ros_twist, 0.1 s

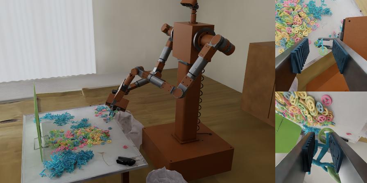R 609 -25 114, 56 69 -47, -83 45 -33, 21. L 596 17 232, 37 -42 -83, -50 -84 21, 37. Camera 1023 1679 930, -32 -88 -34, -94 34 0

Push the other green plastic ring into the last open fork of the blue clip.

right_twist: {linear: {x: 0.000, y: 0.000, z: 0.000}, angular: {x: 0.00, y: 0.00, z: 0.00}}
right_gripper: {position: 0.000}
left_twist: {linear: {x: 0.001, y: 0.001, z: -0.004}, angular: {x: 0.00, y: 0.00, z: 0.00}}
left_gripper: {position: 0.037}
